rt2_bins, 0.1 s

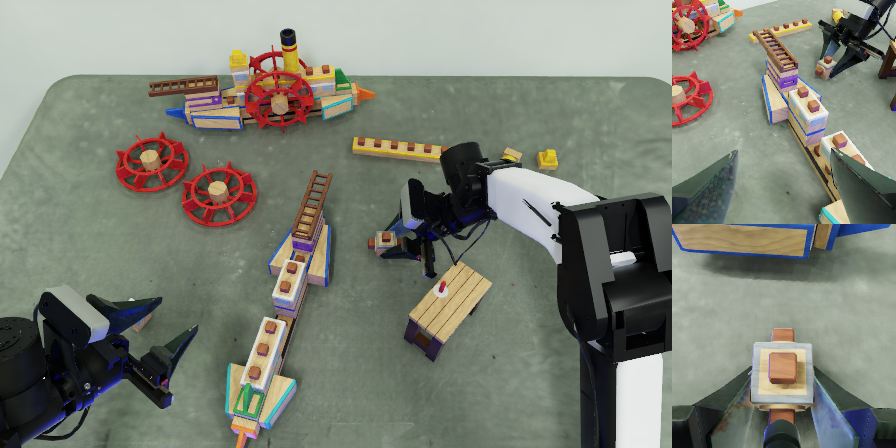R 436 -91 16, 2 70 -72, 100 0 2, 31. L 232 186 175, 72 -54 -44, -59 -80 1, 58. Camera -7 -8 715, 57 0 -82, 1 -100 0

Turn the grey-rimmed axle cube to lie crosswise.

0 128 128 128 129 128 128 255 128 128 128 128 128 128 82
